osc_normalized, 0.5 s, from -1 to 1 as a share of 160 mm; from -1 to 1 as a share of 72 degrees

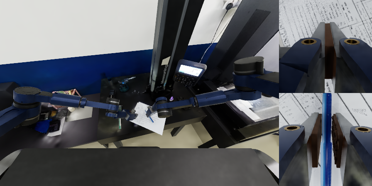R 425 -87 25, 23 13 -97, 46 -89 -1, 9. L 432 25 20, 42 -42 -80, -71 -70 -1, 0. Base. Camera 22 -2 777, 66 0 -75, 0 -100 0

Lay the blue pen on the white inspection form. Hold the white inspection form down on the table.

[0.001, -0.001, -0.035, 0.000, 0.000, 0.000, 1.00, 0.000, 0.000, 0.000, 0.000, 0.000, 0.000, 1.00, 0.000, 0.000, 0.000]
